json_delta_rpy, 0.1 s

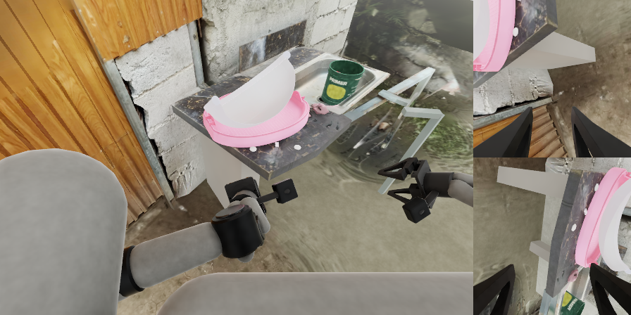R 449 -342 162, 56 52 -65, 39 53 75, 69. L 404 31 171, 71 -13 -69, -69 -32 -65, 35. Base. Camera 65 60 663, 69 0 -72, 0 -100 -1

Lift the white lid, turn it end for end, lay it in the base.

{"right": {"grip": 0.78}, "left": {"grip": 0.40}, "base": {"forward": 3.3, "left": -3.9, "turn_left": 0.3}}
